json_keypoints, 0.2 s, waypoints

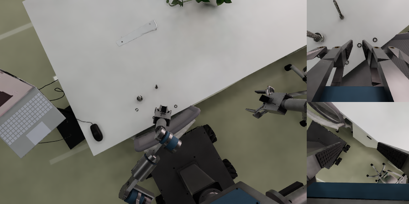R 347 -414 231, 25 3 -97, 57 -81 12, 93. L 536 -21 62, 33 -27 -90, -62 -78 0, 28. Camera 440 86 1205, 13 -6 -99, -46 -89 -1
{"right": {"points": [317.0, -417.5, 347.2, 315.0, -367.6, 224.3, 379.3, -459.8, 237.9]}, "left": {"points": [495.9, 11.7, 170.3, 521.0, -39.6, 62.0, 551.0, -1.8, 61.8]}}

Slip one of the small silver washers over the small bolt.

{"left": {"points": [494.7, 2.3, 147.6, 520.7, -48.7, 39.5, 549.8, -11.7, 39.3]}}
